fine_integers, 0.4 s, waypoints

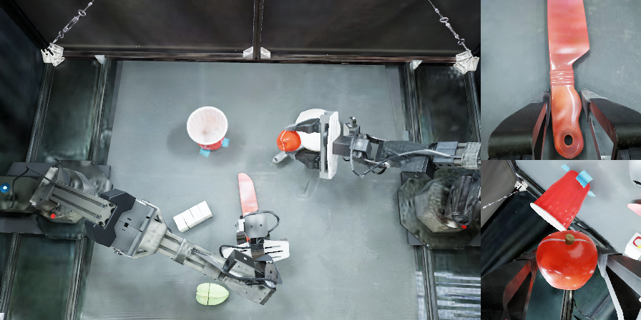R 126 -80 146, 28 86 -43, -74 -8 -66, 52. L -66 5 12, 66 12 -74, 16 -99 -2, 27. Camera -197 14 1028, 30 2 -95, 3 -100 -1
12628,-7959,14624,-17417,10285,2740,5174,-6595,520,1228,-28501,-2093,-11020,2664

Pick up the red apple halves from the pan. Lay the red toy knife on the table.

12720,-7846,14755,-17390,10233,2719,4499,-6526,273,1039,-28570,-2294,-11024,4388
